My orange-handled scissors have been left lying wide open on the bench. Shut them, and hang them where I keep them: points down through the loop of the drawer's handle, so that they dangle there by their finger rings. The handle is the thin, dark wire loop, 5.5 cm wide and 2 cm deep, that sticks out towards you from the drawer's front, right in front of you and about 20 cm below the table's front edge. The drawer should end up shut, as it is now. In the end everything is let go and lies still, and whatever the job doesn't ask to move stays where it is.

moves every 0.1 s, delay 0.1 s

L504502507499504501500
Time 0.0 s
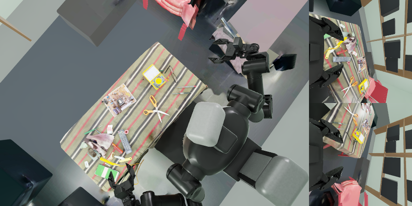C585 R586797358423558525529498596093e648778261 L448796184460557572587499549093e555778142

L508504515498508502500
L517508528496515504500
L522511537494520506500e503483478
L527513543493524506500e497479471
L530516544492526506500
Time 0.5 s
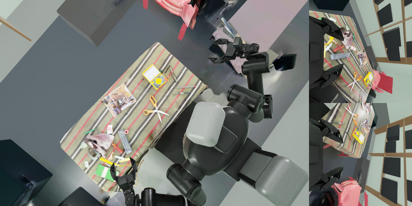C585 R586797358423558525529498596093e648778261 L456800198475560576597511523093e554774137

L529516545493526507500
L528516545493526507500
L527516543493527506500e464491482
L526515542493527506500e457492484
L524516540493527507500
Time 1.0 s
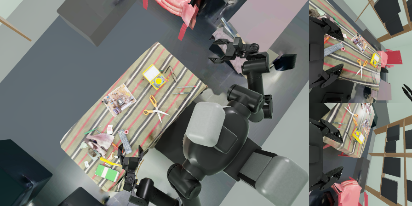C585 R586797358423558525529498596093e648778261 L468806218499568574595522480093e543770129

L524515540493527508500
L522516538493526508500
L522515537493527507500
L521516534493527507500
L520516533492527508500
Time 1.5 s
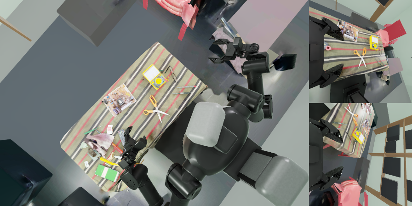C585 R586797358423558525529498596093e648778261 L480815238522579557569529433093e515768131

L520517532492527508500
L519516532493527508500
L518517530493526507500
L517516529493526507500
L516516529493526507500
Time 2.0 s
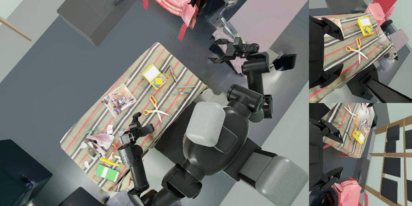C585 R586797358423558525529498596093e648778261 L488823251532588535531525408093e495770147

L515516529494526508500
L514517527494526508500
L514517525493526507500e477496554
L512517524493526507500e477490554
L510517521492527508500
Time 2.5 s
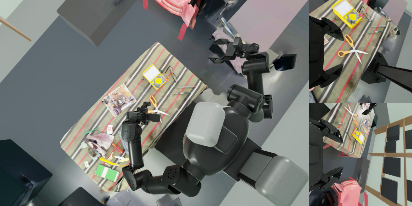C585 R586797358423558525529498596093e648778261 L495832264530595509483515403093e486774172

L509517518493524508500
L508515517494521507500
L505511511495515505500e490484533
L504507508497510503500e487482523
L498504502498505503500
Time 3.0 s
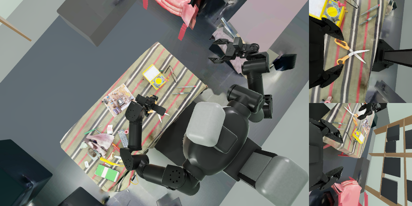C585 R586797358423558525529498596093e648778261 L500839271520598491449502414093e481770194

hold
hold
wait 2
L503506499
L506513497
L511519493
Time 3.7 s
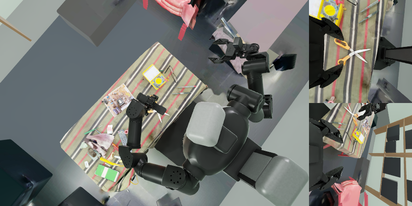C585 R586797358423558525529498596093e648778261 L500841272517598489447500415093e480767196

L512521492e499500497
L511519493e497498498
L506516492
L503509495
L501504497
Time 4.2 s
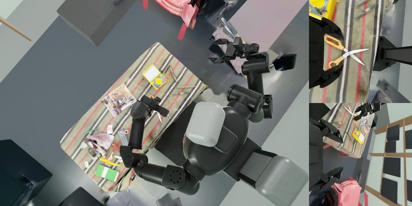C585 R586797358423558525529498596093e648778261 L505849269517598489447500415093e480768195

hold
hold
hold
hold
L500499499500501500460
L500498499500501500460
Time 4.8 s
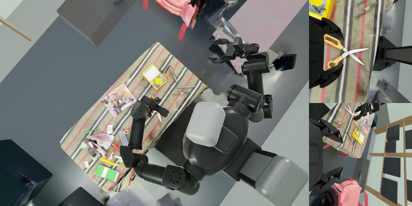C585 R586797358423558525529498596093e648778261 L505850269517598489447500415090e480768195

L499496500500500500460
L497495501500500500460
L496497502500500500460e494492503
L495498503500500500468e493491504
L494500501500500501481
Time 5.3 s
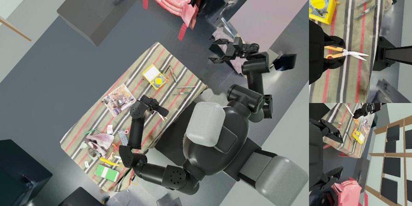C585 R586797358423558525529498596093e648778261 L504848270518598489446501416030e479767195

L495500500500500500489
L497500499500495500490
L496499499500490501490
L498499497500482500490
L499499496500476500490
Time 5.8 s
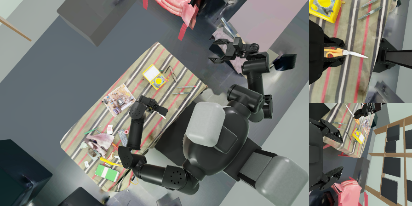C585 R586797358423558525529498596093e648778261 L502848270518598492456501410026e479767193

L499499494500473500490e503506476
L500498495500472499490e504507477
L500498495500471499490
L501499496500470499490
L501499496501470499490
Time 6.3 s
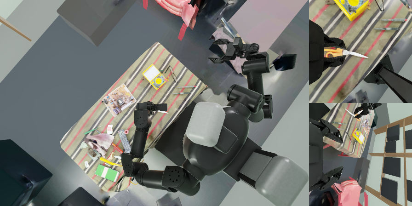C585 R586797358423558525529498596093e648778261 L500847268520598501506500400026e481771182

L500500496501471499490
L501500495500473499490
L501500497500475500490
L503500499501482499490
L504500499501488499490
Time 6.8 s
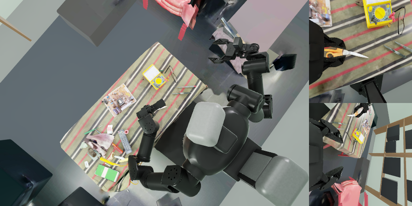C585 R586797358423558525529498596093e648778261 L498848266517598511552500415026e488776177

L503500499500495499490
L504500500
L502500500
hold
hold
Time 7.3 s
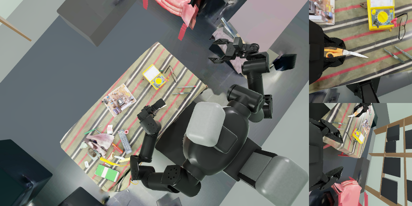C585 R586797358423558525529498596093e648778261 L499848266516598512558500419026e490778176

L501500499500500499540
L501500499500500499540
L499501498502500497540
L497501498503500496533
L492501495507500491521
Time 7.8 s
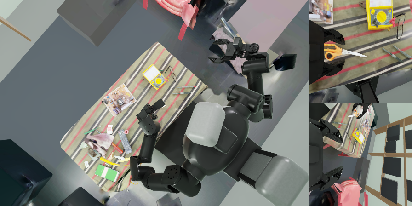C585 R586797358423558525529498596093e648778261 L499848266520597514558500418067e490778174

L491502494510501486512
L483503489512499482500
L482502489513499480500
L480502487513499480500
L481502488513500481500
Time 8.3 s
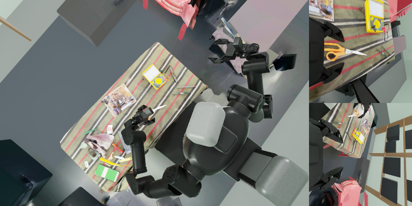C585 R586797358423558525529498596093e648778261 L497848263549581532555500416084e490775163

L484503490510499484500
L487503491507499487500
L493501496505500491500
L493501499503499495500
L497499501
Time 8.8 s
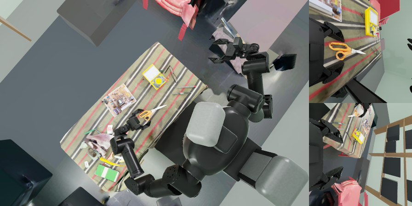C585 R586797358423558525529498596093e648778261 L492848259566561543555500416084e490775164

hold
hold
hold
L500499500500501500466
L500500500500501500466
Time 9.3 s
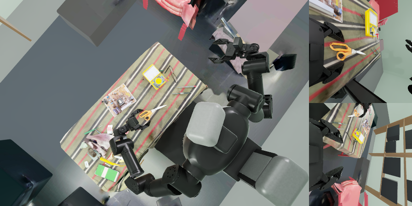C585 R586797358423558525529498596093e648778261 L491848259567560544555500416081e490776164

L500500501500500500472
L501501500500500500480
L501501500500500500480
L501501500500500500480
L500492500
L500484500
L505469498502501502490
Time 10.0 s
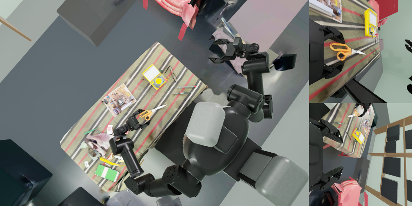C585 R586797358423558525529498596093e648778261 L491846260567560543555499416071e490775163

L510459496503503504490
L527460490508508509490
L541466485512511513490
L552474478512513515490e512483457
L553477476511513516490e513480459
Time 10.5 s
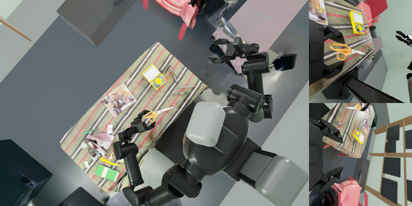C585 R586797358423558525529498596093e648778261 L503829256562564544544518412071e490767148

L554483474512513517490
L554490472512513518490
L553502468511513519490
L551510467511512519490
L543521467511511519490
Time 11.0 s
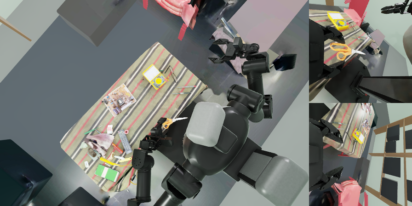C585 R586797358423558525529498596093e648778261 L526826244547574548513548413071e494755130

L537527469511510518490e514483480
L529531474510509518490e519494484
L525532479510508519490
L519531487509507520490
L517531490508506520490
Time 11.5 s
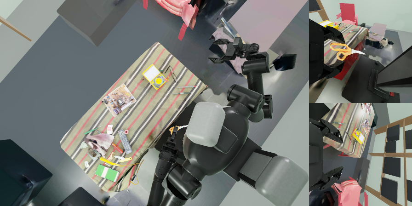C585 R586797358423558525529498596093e648778261 L539840232526577558476563426071e503749122

L510528501507504521490
L506528506506503522490
L503524515505500523490
L503522518503499524490
L504516520501498521490
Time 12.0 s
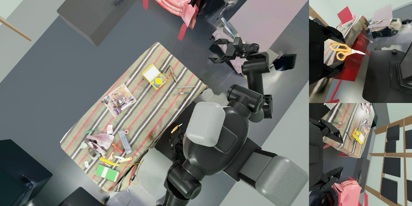C585 R586797358423558525529498596093e648778261 L540854236495575566444553436071e521760122

L503512520500497518490
L501506517500498513490
L503503512500498508490
L501500506500499504490
L502500502
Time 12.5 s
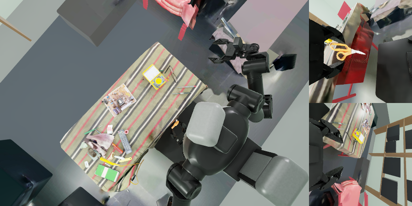C585 R586797358423558525529498596093e648778261 L541858243475571566435538434071e535770128

hold
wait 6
L498505503
L496510506499500501490
L497515508498500502490
L498516508497500502490
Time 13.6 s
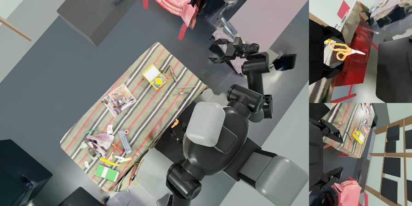C585 R586797358423558525529498596093e648778261 L540861244474571565434536434071e537772130

L502519507497500502490
L504520507497500503490
L506527506494500504490
L506532507492499506490
L506536510492499507490
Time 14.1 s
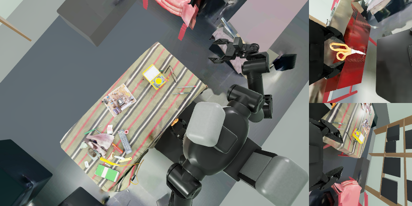C585 R586797358423558525529498596093e648778261 L541872247469574559432526431071e542778138

L507539510491500506490
L505535508492500505490
L504529507494500505490
L504523505496500503490
L504518504497500502490
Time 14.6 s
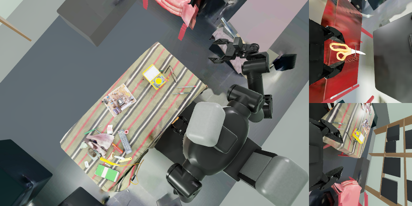C585 R586797358423558525529498596093e648778261 L543889251461578549430510429071e549785153

L502515503498500502490
L503515503498499501490
L502515503498500501490
L502513503498500501490e495506517
L500508502e494505511
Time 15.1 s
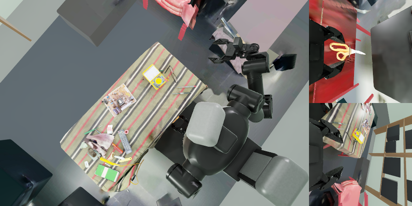C585 R586797358423558525529498596093e648778261 L544896252458578546431505428071e551788161

L501502503
L501500501
L501500501
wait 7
L501500500500500500522
L501499499500500500522
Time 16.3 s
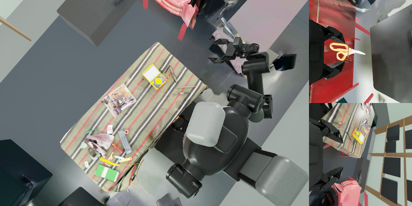C585 R586797358423558525529498596093e648778261 L544898252458579545430504428072e550789163

L501499499499500500518
L502498498499500500508
L507494493497500497500
L511490488496500495500e488498485
L515484485495500494500e485497481
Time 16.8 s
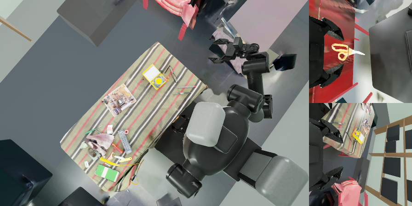C585 R586797358423558525529498596093e648778261 L546896251460581543431504428092e549788161

L518481484494501493500
L515483489495500494500
L511488491496500495500
L505494494498500497500
L500498497
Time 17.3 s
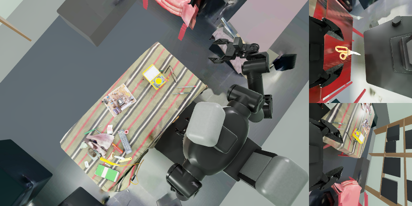C585 R586797358423558525529498596093e648778261 L553889246469588536431505428092e545787154

L500500497
L500500497
L500500498
L500501498
L500501498
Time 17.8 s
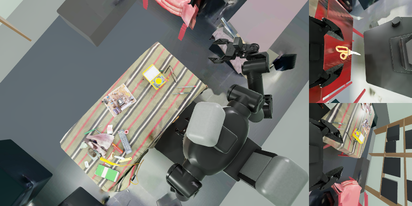C585 R586797358423558525529498596093e648778261 L553889245469588536431505428092e545787154

L500500498
L500500498
L500500498
L500500498
L500501498
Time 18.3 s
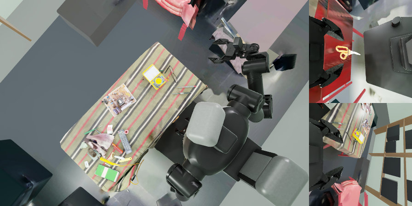C585 R586797358423558525529498596093e648778261 L553889245469588536431505428092e545787154

L500501498
hold
hold
hold
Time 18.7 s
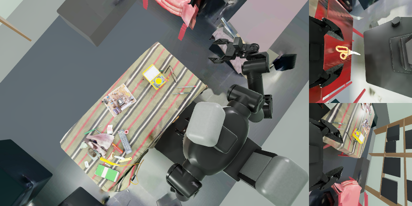C585 R586797358423558525529498596093e648778261 L553889245469588536431505428092e545787154

done
